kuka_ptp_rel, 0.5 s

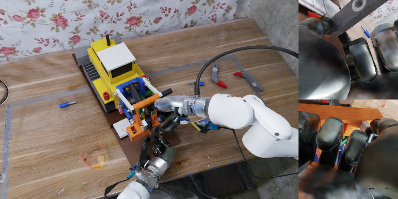R joints -44 -54 -30 -153 -12 -59 38, 399 -8 224, -9 80 -59, -98 2 18, 0, tips 56 -149 234, 55 -156 234, 48 -134 149, 70 -130 139, 78 -143 115. L joints 83 1 20 -110 -155 -2 33, 443 -32 60, 98 1 -22, 3 -100 7, 10, tips -21 146 234, -23 164 234, -7 147 143, 14 148 139, 24 161 123. Camera 64 92 893, 54 -16 -83, -29 -96 0

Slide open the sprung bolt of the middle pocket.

R: PTP_REL {A1 0.20, A2 0.04, A3 -0.24, A4 0.01, A5 -0.01, A6 -0.14, A7 -0.07}
R: GRIP(0.5)
L: PTP_REL {A1 0.15, A2 -0.32, A3 -0.21, A4 -0.51, A5 0.72, A6 -0.35, A7 0.92}
L: GRIP(0.0)
